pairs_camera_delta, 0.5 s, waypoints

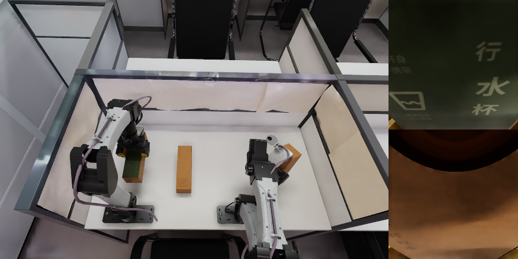R 324 151 834, 69 11 71, 51 62 -59, 66. L -242 105 860, -3 73 69, 100 2 2, 66. Camera 931, 3 -54 -84

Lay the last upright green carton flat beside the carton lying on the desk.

R: position x=-96 y=-19 z=+32 rotation rx=-20.5 ry=-31.0 rz=-5.8 grip=-4 | L: position x=+0 y=+0 z=+0 rotation rx=+0.0 ry=+0.0 rz=-0.1 grip=-4
